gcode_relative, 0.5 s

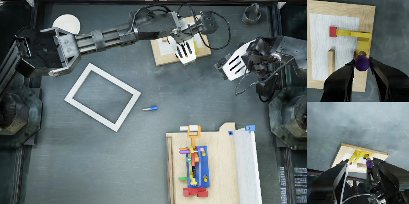R 155 -203 121, 18 30 -94, -63 77 12, 38. L 221 -89 57, 10 -26 -96, -93 -36 0, 22. Camera -122 3 857, 20 0 -98, 1 -100 0

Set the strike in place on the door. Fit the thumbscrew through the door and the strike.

T1 G91 G1 X3.5 Y6.8 Z-30.6 A0.3 B-0.1 C0.8 S39.2
T2 G91 G1 X0.3 Y-0.2 Z0.0 A0.0 B0.0 C0.0 S16.0
